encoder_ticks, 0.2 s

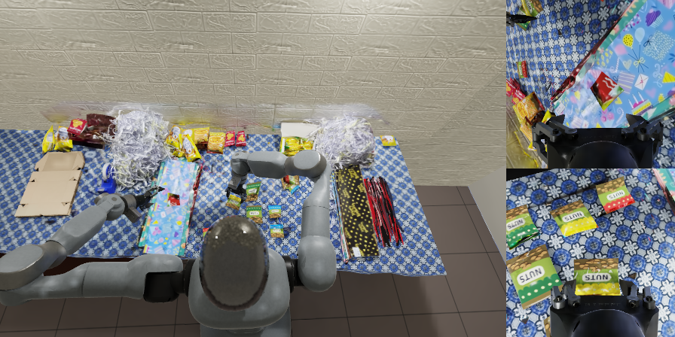R joints 25 82 -95 76 23 10 -56, 418 38 68, -22 17 -96, 44 89 6, 70. L joints 57 16 18 -110 25 -19 9, 420 402 161, 49 -33 -81, -50 65 -57, 101. Camera -90 -27 1339, 48 -3 -88, -4 -100 1
2330,2984,971,2908,2308,2165,1415,70,2699,2233,2249,800,2331,1837,2146,101

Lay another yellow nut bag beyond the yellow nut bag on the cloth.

2295,2992,998,2895,2250,2248,1400,65,2699,2233,2249,800,2331,1837,2146,102
